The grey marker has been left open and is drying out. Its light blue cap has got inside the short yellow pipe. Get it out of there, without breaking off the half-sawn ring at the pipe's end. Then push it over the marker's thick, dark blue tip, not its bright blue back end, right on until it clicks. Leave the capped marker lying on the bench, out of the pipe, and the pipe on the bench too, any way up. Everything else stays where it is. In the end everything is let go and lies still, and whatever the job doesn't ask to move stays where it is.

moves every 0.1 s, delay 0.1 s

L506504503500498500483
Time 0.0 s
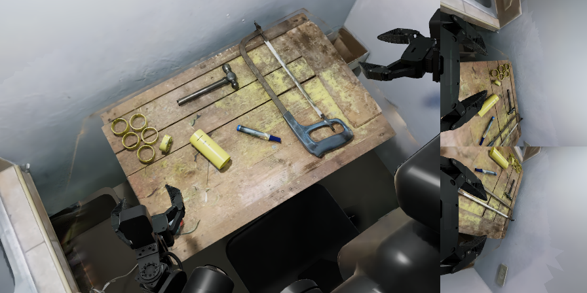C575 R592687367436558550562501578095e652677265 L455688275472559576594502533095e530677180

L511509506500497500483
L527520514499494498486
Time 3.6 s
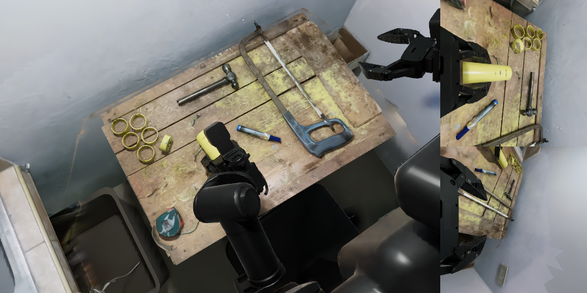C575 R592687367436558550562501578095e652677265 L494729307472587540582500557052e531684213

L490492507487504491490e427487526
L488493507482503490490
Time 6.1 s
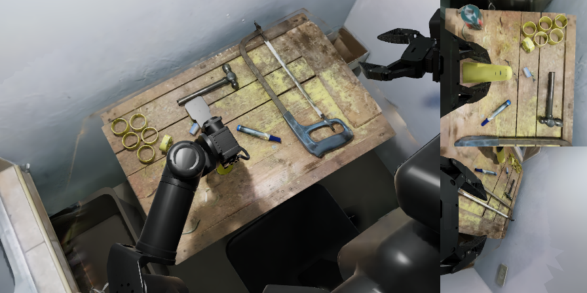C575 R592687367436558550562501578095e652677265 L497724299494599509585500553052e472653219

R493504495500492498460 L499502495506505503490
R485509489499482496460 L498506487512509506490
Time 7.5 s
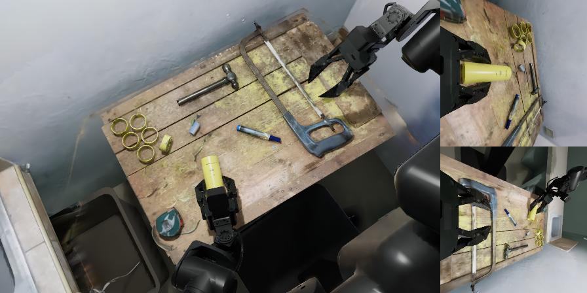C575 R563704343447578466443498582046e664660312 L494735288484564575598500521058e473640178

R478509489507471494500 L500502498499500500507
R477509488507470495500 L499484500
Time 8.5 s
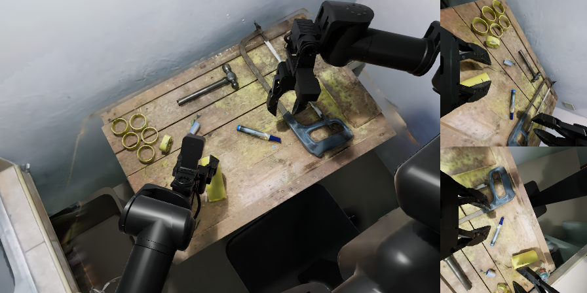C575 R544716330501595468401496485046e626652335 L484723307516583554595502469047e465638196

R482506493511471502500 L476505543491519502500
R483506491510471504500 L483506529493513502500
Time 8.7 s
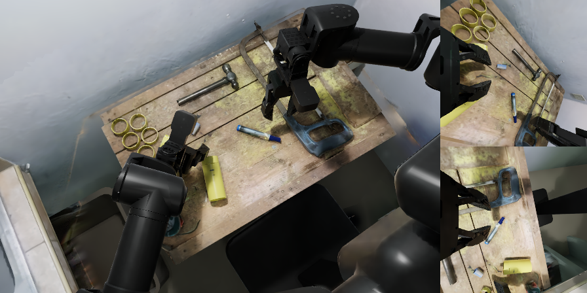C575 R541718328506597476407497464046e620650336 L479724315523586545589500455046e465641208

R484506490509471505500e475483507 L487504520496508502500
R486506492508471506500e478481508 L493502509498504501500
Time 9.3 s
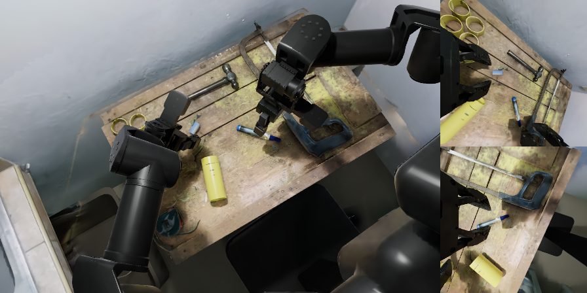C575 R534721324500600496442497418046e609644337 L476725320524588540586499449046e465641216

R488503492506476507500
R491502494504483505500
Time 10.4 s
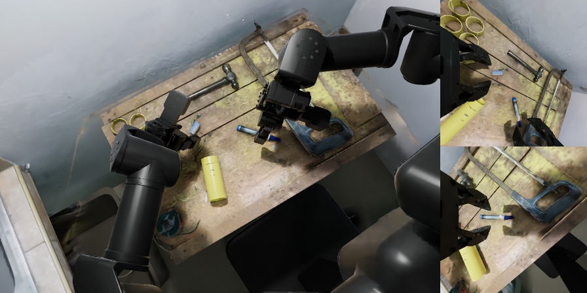C575 R529726323491600503471500404046e605644336 L476726321524588540586500449046e466642217

R498519501499501499500 L506521509
R498518501 L508524508
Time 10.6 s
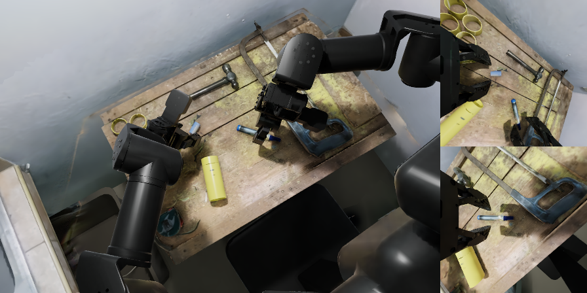C575 R529728323491600503470500405046e605645335 L477728322524588540586500449046e466643219

R498517500 L507522507
R499517499 L505515506
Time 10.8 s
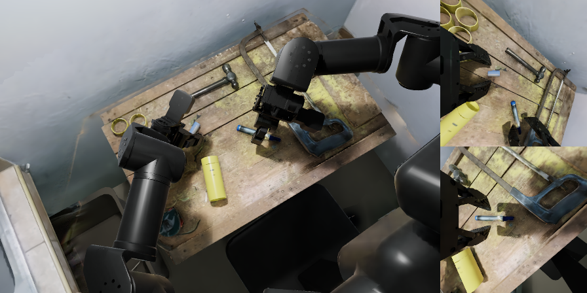C575 R528733324491600502469500405046e603646334 L478734324524588540586500449046e468645222

R500518499 L503510503
R501511499500500500460 L501505502500499500460
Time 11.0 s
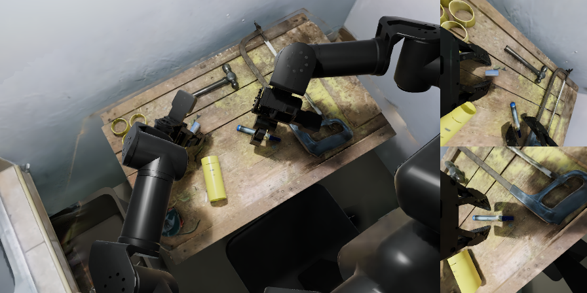C575 R528736324491600502470500405046e603647333 L479736325524588540586500449046e469646223

R501504498500501500460 L501503500500499500460
R500500499500500500463 L501501499500500500463
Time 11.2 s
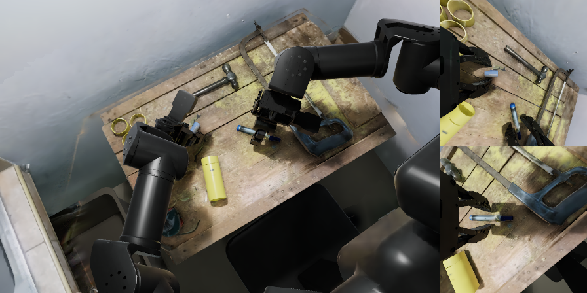C575 R528737323491600502469500405028e603648333 L479736325524588540586500449031e469647223

R501500500500500500482 L501500499500500500477
R501500500500500500482 L501500499500500500477
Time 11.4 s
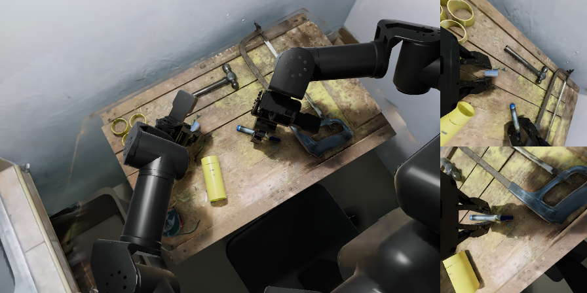C575 R528737323491600502469500405019e603648333 L479736326524588540586500449024e469647223

R501500501500500500482 L501501499500500500477
R500500501
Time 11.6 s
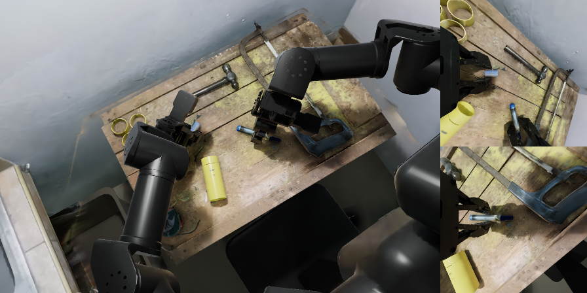C575 R528737323491600502469499405019e603648333 L479736325524588540586500449024e469647223

hold
R495482505499504502490 L508487497501496495490
R490465509498508505490 L516474495502492491490
R481462518496516511490 L523472493503487488490
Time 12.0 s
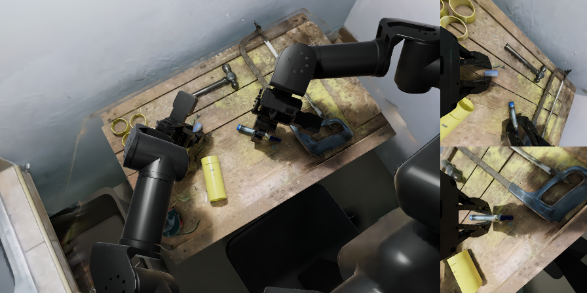C575 R527733323490599501466498406019e604647334 L482734324526587542588496453024e469647221

R477469522494521515490 L530477491503485484490
R478475523492525517490 L534484486503483482490e511519466
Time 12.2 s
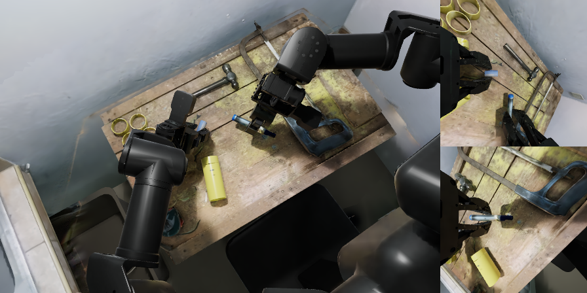C575 R522725327481598500455491411019e608646336 L487728323530583546592488462024e469647216

R477476521491526518490 L532485485503482482490e515522462
R478478521491526518490 L536487483503481480490
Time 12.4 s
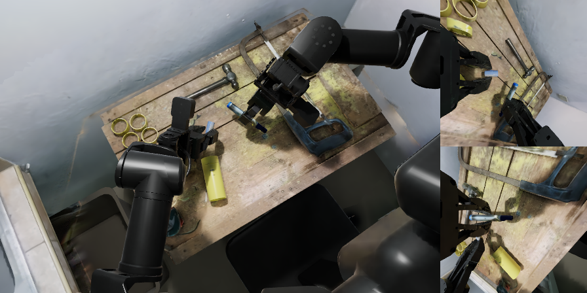C575 R515718333465594499438476425019e616649336 L496723320535576554594474476024e472652208

R477479521491526518490 L534487483504481480490
R479481519492524517490 L533487485504481480490
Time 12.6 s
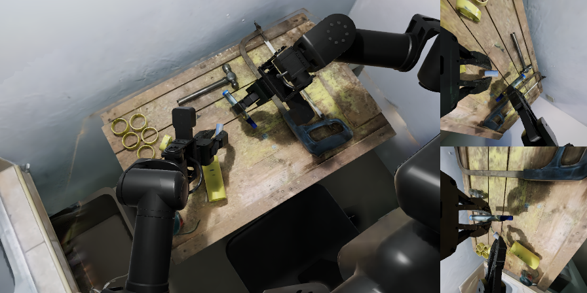C575 R511714337456590501431466436019e620651335 L501721318537571560592465485024e474654202

R481482517492522515490 L531488487503482480490
R487488510494515511490 L526486501503482480490
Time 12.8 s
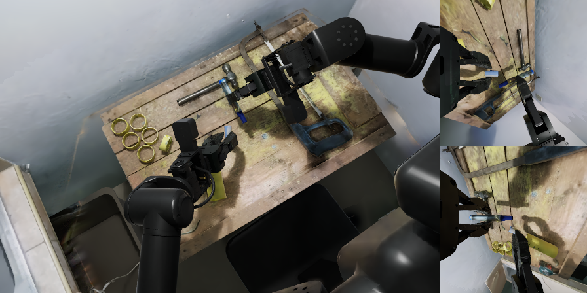C575 R506710342446584504426455450019e624654333 L507718316538564567588452496024e478657194

R491492506496509507490 L520484513503481481490
R496497501498504503490 L512489511502489489490
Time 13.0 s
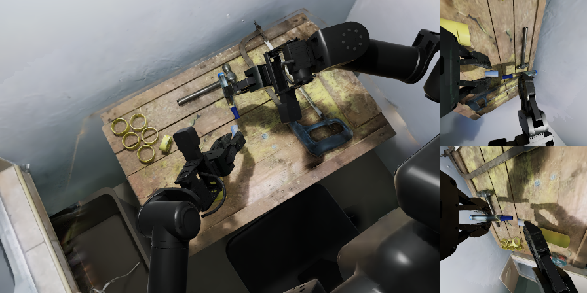C575 R504707344440580507425447461019e626657331 L513714318536556575578438509024e483660189

R498498499 L505497503500497496490
R498499497 L499498502
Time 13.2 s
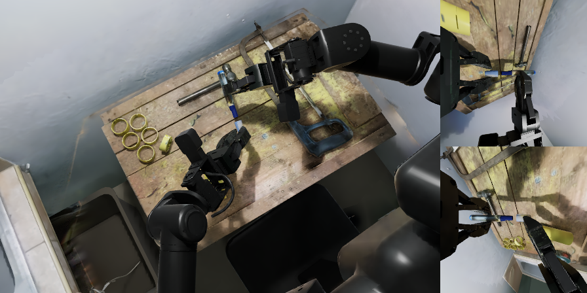C575 R503707344440579508425447462019e627657330 L514713319536554576575435510024e485662188

R498499498 L499498502
R499499499 L499499501
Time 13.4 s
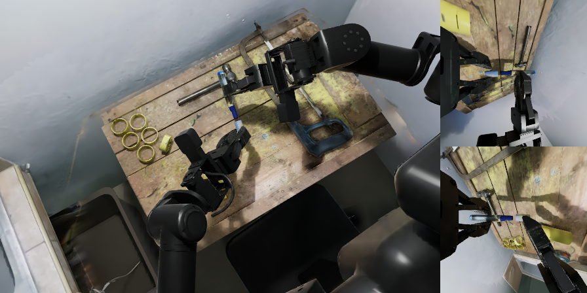C575 R503707344440579507425446462019e627657330 L514713319536555576575435511024e485662189

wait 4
L497498504
L495497508
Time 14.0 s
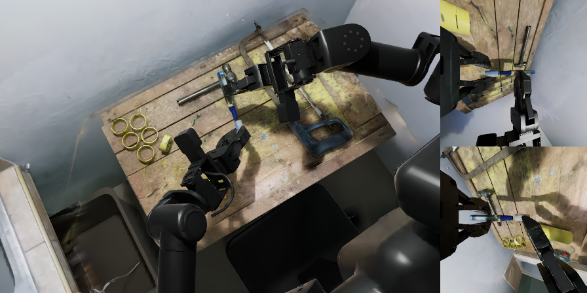C575 R503707344440579507425446462019e626657330 L514713319536554576575435511024e485662189

L495496511
L495497512
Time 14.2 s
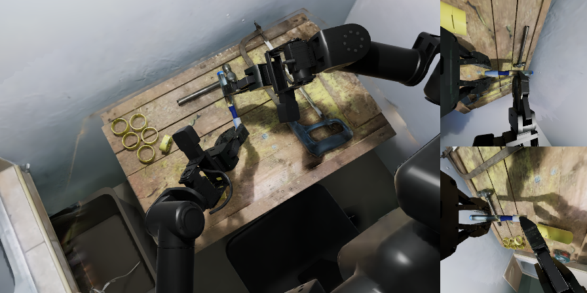C575 R503707344439579507425446462019e626657330 L513712321536554576575435511024e485662190

L494497516
L492496519
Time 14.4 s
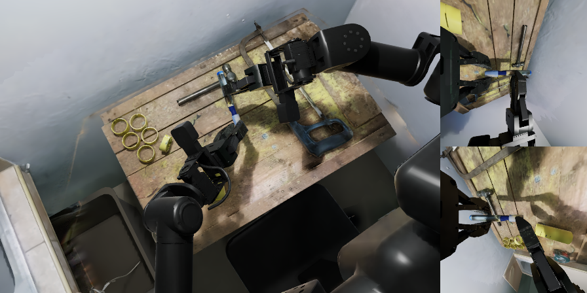C575 R503707344439579508425446462019e626657330 L512711323537554576575435510024e485663193

L491495521
L491495522
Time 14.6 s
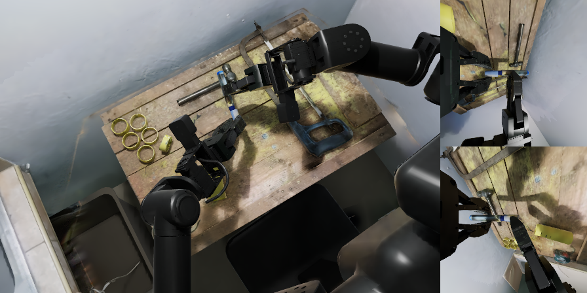C575 R503707344439579508425446462019e626657330 L511710328537554575575435510024e484664198

L491495521
R499500496 L490494521
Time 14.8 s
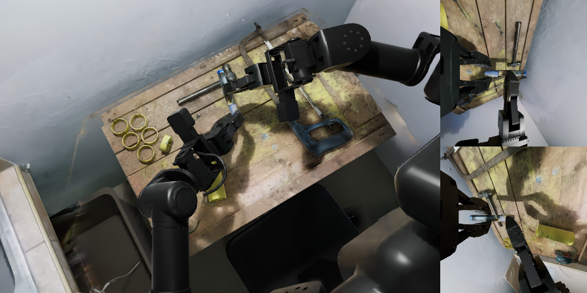C575 R504707346440579510424447462019e627657330 L511710331538555575575434510024e484665202

R498501491 L489494518
R498501489 L489495514
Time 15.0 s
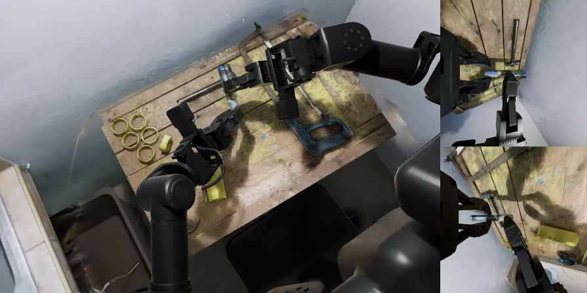C575 R504707348440579511424447463019e627657330 L510710333539555574575434510024e484665205

R498501485498497500490 L489495510
R498501484498497500490 L489494509501497501490
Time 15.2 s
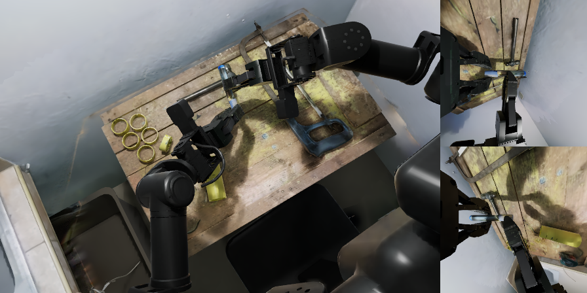C575 R504707349440579511423447463019e627657330 L510710334539555574575434510024e483665206

R497501483498497500490 L489495508501497501490
R497501483498496501490 L489495507502497502490
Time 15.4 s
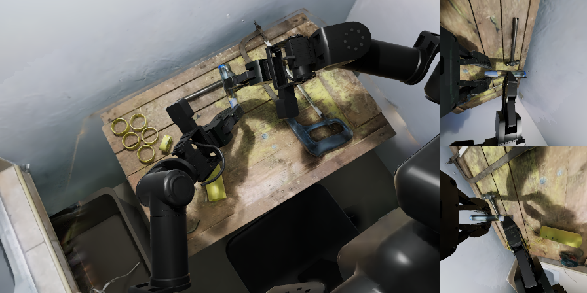C575 R504707349440579512423448463019e627657330 L510710334539555574574434510024e483665206

R497502482498496501490 L488495507502497502490
R497502482498496500490 L489495507502498501490
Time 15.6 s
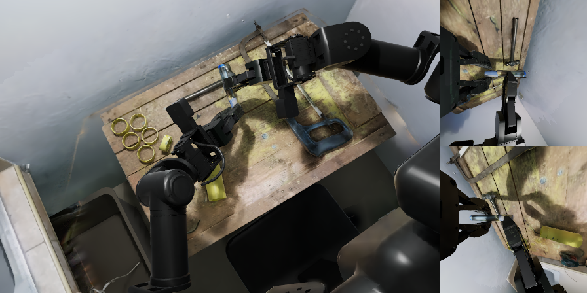C575 R504706349440579512423447463019e627657330 L510710334539555574575434510024e483665206

R498502482497496500490 L489495507502498501490
R498502482497496500490 L489495506502497502490
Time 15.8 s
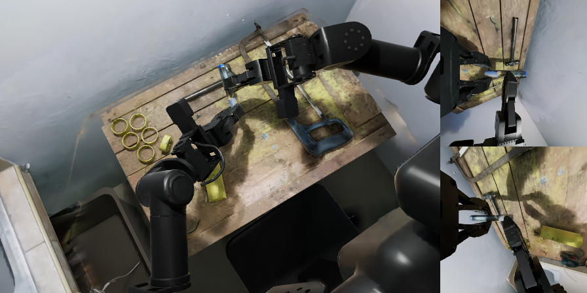C575 R504706349440579512423447463019e627657330 L510710334539555574574434510024e483665206

R498502482497496500490 L489496506501497502490
R497502482498497500490 L489495507501497502490
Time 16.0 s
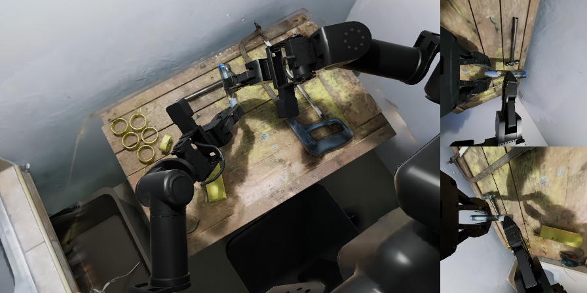C575 R504706349440579512423447463019e627657331 L510710334539555574574434510024e483665206

R497502483498497500490 L489495507502497502490
R497502482498496500490 L489495507502497501490
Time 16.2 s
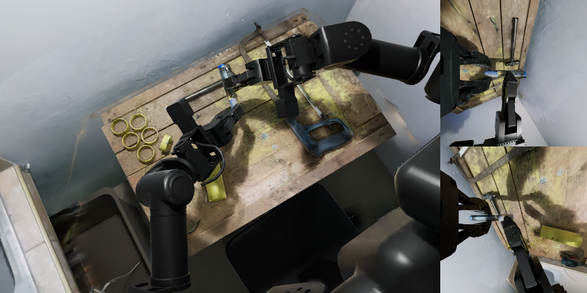C575 R504706349440579512423448463019e627657330 L510710334539555574575434510024e483665206

R497503482497496500490 L489496506502498501490
R497503482497496500490 L489496506502498501490
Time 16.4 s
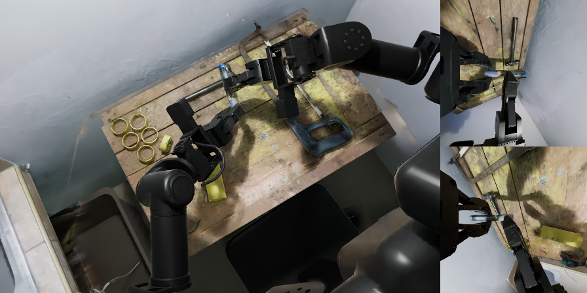C575 R504706349440579512423448463019e627657330 L510710334539555574574434510024e483665206

R497502482498496501490 L489495507501497502490
R497502482498496500490 L489495507501497502490
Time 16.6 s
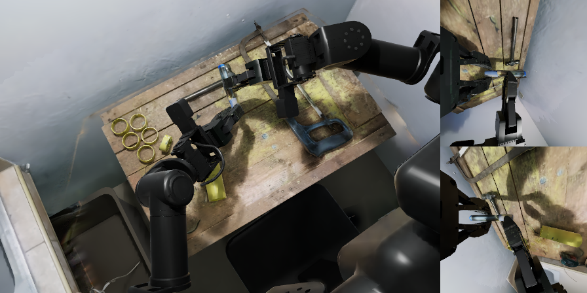C575 R504706349440579512423447463019e627657331 L510710334539555574574434510024e483665206

R498503482498496500490 L489495507502498502490
R498503482497497500490 L489495506502498502490
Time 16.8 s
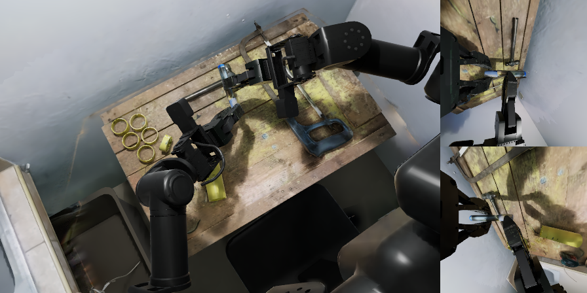C575 R504706349440579512423447463019e627657330 L510710334539555574574434510024e483665206

R498503482497497500490 L489495506502497502490
R498503482498496500490 L489495506501497501490
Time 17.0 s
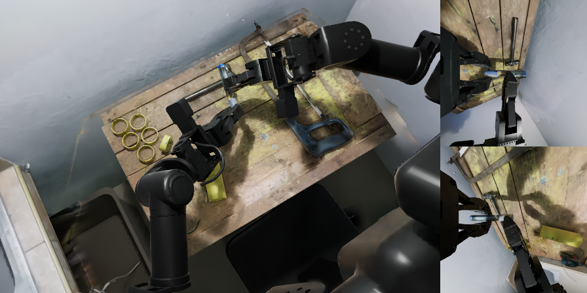C575 R504706349440579512423447463019e627657331 L510710334539555574575434510024e483665206

R498503482498496500490 L489495507502497501490
R498502483498496500490 L489495507502497501490
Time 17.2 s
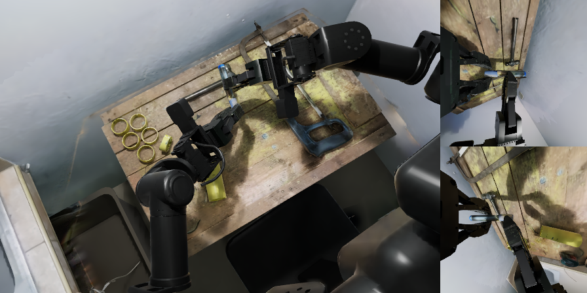C575 R504706349440579512423447463019e627657330 L510710334539555574574434510024e483665206

R498502483498496500490 L489495507502497502490
R498502483498496500490 L489495507502497502490
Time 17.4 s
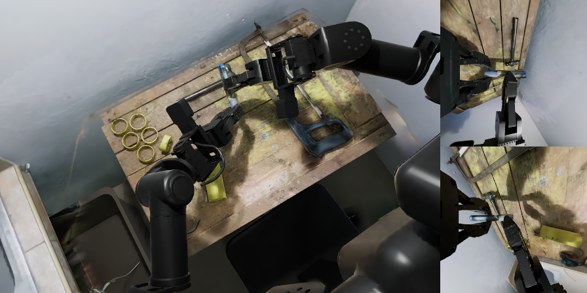C575 R504706349440579512423447463019e627657330 L510710334539555574574434510024e483665206

R497502483498497500490 L494498494502497501490
R497502483498497500490 L498501481502497501490
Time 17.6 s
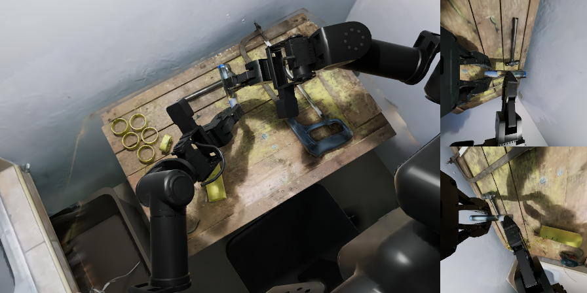C575 R504706348440579511424447463019e627657330 L510710334539555574575434510024e484665205

R498503485498497500490 L498501485501498501521
R500503493 L500501494500500501521
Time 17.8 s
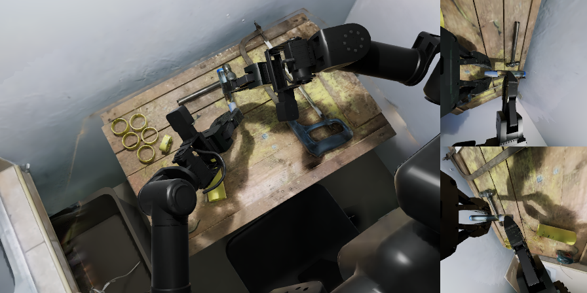C575 R503706345440579509424447462019e626657330 L510710330537554576575434511025e484664201

L499499500500500501518
R500499503 L500499500500500500508
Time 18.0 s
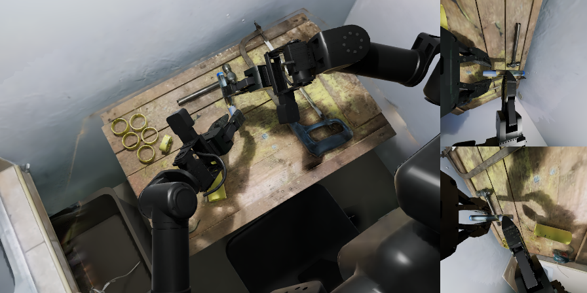C575 R503707343440579507425447461019e626658330 L510710330536554576575435511039e484664200

R500499503
R500499502
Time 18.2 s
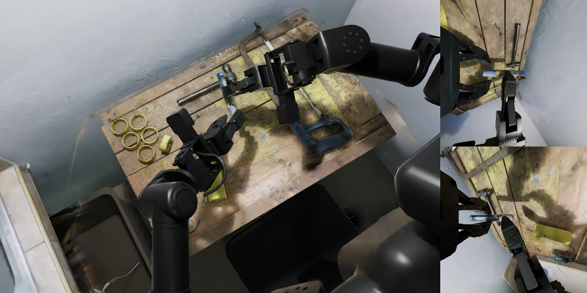C575 R503707343440579507425447461019e626658330 L510710330536554576575435511043e484664200

R500499502
hold
L492489485
L484479470
